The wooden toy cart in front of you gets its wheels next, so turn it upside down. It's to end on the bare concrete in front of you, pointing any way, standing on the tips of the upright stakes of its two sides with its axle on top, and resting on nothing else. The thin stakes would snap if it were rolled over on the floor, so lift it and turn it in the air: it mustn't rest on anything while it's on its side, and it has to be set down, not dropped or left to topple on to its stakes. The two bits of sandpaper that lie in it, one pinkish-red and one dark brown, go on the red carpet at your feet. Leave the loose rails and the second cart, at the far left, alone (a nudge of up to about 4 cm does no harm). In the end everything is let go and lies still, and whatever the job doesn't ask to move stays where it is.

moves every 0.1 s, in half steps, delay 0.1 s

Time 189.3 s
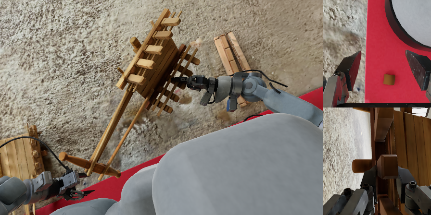C579 R504719315401501512499400500022e636673255 L428748220560580503542472414061e385600193

R508466508508492519490e493500533 L518448544489490487500
R507464506508492519490e494496538 L516450543489492487500
R504470507507494514490 L516450543489492487500
R502474507505496512490 L515448547489492487500
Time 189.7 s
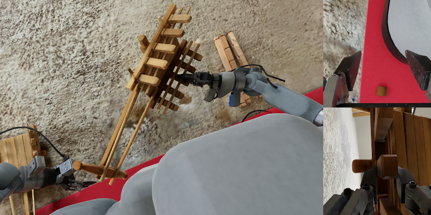C579 R507715316401490506509401496022e635673260 L432737228568574501544460420061e386598193

R501474502505496512490 L513450545491492487500
R498476501504498509490e498494522 L515452547491490485500
R496480501500498506490e500490523 L515452545488490484500
R496482501500498506490 L515456547489490487500
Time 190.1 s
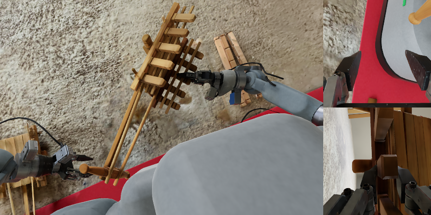C579 R508714317401487504513401494022e634673263 L436727237575566499544448427061e386600192

R494480500500500506490 L515456552489490487500
R494480500500500506490 L518456550488488482500
R494480500500500506490e500492515 L515458552490488483500
R494480500500500506490e502492517 L517462552488488484500
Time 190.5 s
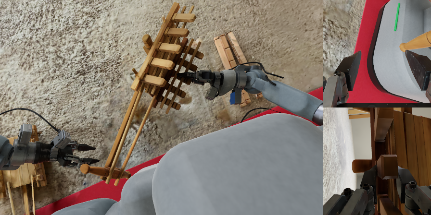C579 R508714317401487504513401494022e635672264 L440717247583556500543437435061e385610188

R494480498 L520460557486488482500
R494480500500498506490 L517464554488488482500
R494478500500500506490 L518464567490486483500
R496478501502500507490 L518466567488486482500e508570519
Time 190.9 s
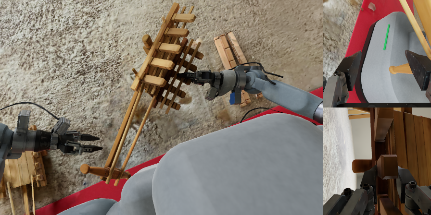C579 R508714317401487504513401494022e635671266 L444710256589545501539425447061e388633180

R494480500 L519474553489488485500e499534527
R494480500e500492515 L516480548488490484500
R494480500e502490517 L522478557485488479500
R496480499 L519484546486490484500
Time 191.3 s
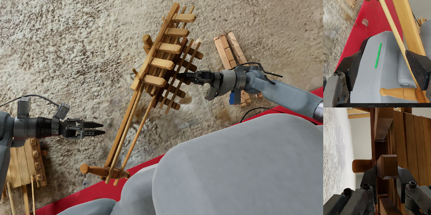C579 R508714317401486504513401494022e635671267 L449704268594533506533416457061e388642185

R494478500 L516490548485490486500e481476551
R494478500 L520490557482488481500
R496478501 L514498541487492488500
R496480501 L516502541485490488500
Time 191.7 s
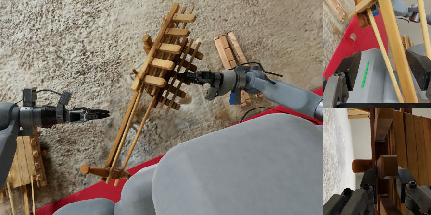C579 R508714317401486504513401494022e635670268 L453700279597521511523408468061e386642195

R494480500 L520494557482486481500
R494478500 L516502541487492486500
R494480500e501494511 L516502541485492488500
R494480500e501492513 L520496557480486480500
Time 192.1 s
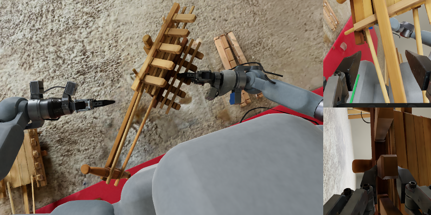C579 R508714317401486504513401494022e635670268 L457698289598510517514403479061e384641204

R494478500 L519502540487492486500
R496480501 L516506535487492488500
R496480501 L515498547483490485500
R496480501 L520500540485492486500
